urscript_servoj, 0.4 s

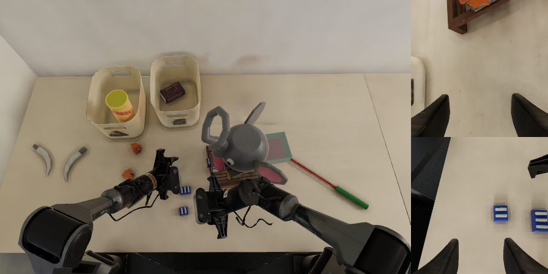R joints 52 88 -51 43 40 -80, 145 26 137, -9 56 -82, 99 15 -1, 37. L joints -25 95 -27 31 -21 42, 302 122 71, 57 -44 -69, -78 -4 -62, 53. Camera 21 8 915, 42 1 -91, 0 -100 -1
servoj([0.9001, 1.5282, -0.8898, 0.7586, 0.6903, -1.3945]) # right
rq_move(155) # right
servoj([-0.4291, 1.6580, -0.4794, 0.5425, -0.3746, 0.7274]) # left
rq_move(112) # left

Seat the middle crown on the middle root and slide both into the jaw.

servoj([0.8928, 1.6098, -0.9507, 0.7061, 0.6826, -1.3650]) # right
rq_move(127) # right
servoj([-0.4316, 1.4547, -0.5460, 0.3044, 0.1392, 1.1763]) # left
rq_move(110) # left
